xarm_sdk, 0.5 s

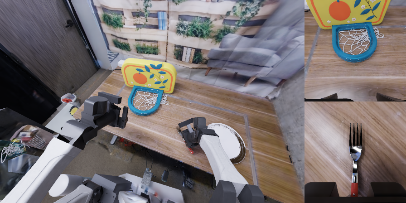R 399 -149 27, 18 24 -95, 69 -72 -5, 12. L 340 246 240, 76 -2 -65, 0 -100 2, 74. Camera 150 1 750, 55 20 -81, 34 -94 0
right.set_servo_cartesian([399.4, -149.1, 27.1, -177.1, -17.0, 42.9])
right.set_gripper_position(134)
left.set_servo_cartesian([339.6, 246.1, 239.6, 178.2, -49.2, 1.1])
left.set_gripper_position(848)

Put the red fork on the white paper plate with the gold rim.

right.set_servo_cartesian([433.3, -230.6, 76.2, -179.2, -19.7, 18.8])
right.set_gripper_position(0)
left.set_servo_cartesian([339.6, 246.1, 239.6, 178.2, -49.1, 1.1])
